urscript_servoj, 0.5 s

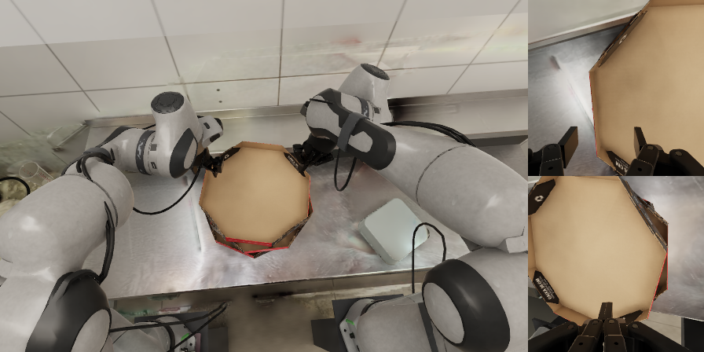R joints 11 -7 -1 -134 27 117 -4, 431 -136 375, -17 38 -91, -5 -93 -37, 1. L joints -37 -5 20 -137 -2 134 -1, 466 154 329, 1 -6 -100, -27 -96 5, 62. Camera 28 1 1213, 42 -3 -91, -8 -100 -1
servoj([0.1929, -0.1280, -0.0131, -2.3325, 0.4695, 2.0407, -0.0661]) # right
rq_move(253) # right
servoj([-0.6417, -0.0814, 0.3405, -2.3919, -0.0330, 2.3337, -0.0205]) # left
rq_move(75) # left

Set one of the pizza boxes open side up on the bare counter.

servoj([0.2063, -0.1467, 0.0079, -2.3274, 0.4668, 2.0425, -0.0136]) # right
rq_move(255) # right
servoj([-0.6194, -0.0982, 0.3512, -2.3835, -0.0039, 2.2910, -0.0669]) # left
